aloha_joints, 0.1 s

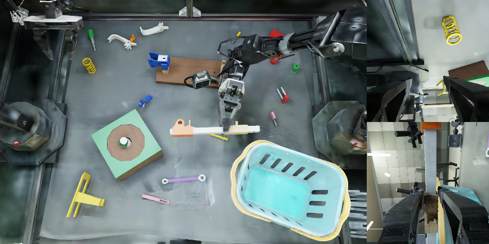R joints -31 28 25 78 98 -55, -24 -93 145, -97 26 -1, 1 0 -100, 18. L joints 74 6 24 -11 96 -13, 199 369 124, -61 -2 -79, -2 -100 4, 50. Camera -248 -5 862, 32 2 -95, 2 -100 -2
[1.291, 0.108, 0.410, -0.192, 1.668, -0.224, 0.82, -0.538, 0.489, 0.438, 1.354, 1.714, -0.962, 0.30]

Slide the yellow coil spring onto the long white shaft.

[1.196, 0.115, 0.378, -0.128, 1.664, -0.151, 0.80, -0.538, 0.489, 0.438, 1.354, 1.714, -0.962, 0.00]
